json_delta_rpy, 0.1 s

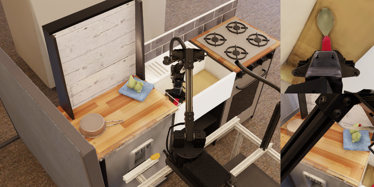R 282 -225 46, 1 -1 -100, -83 -56 -1, 25. Camera -443 537 1134, 56 -44 -71, -62 -79 0

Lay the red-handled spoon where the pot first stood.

{"arm": {"position": {"x": 0.1, "y": -0.1, "z": 3.2}, "rotation": {"roll": -0.2, "pitch": 0.0, "yaw": 0.0}, "grip": 0.00}}
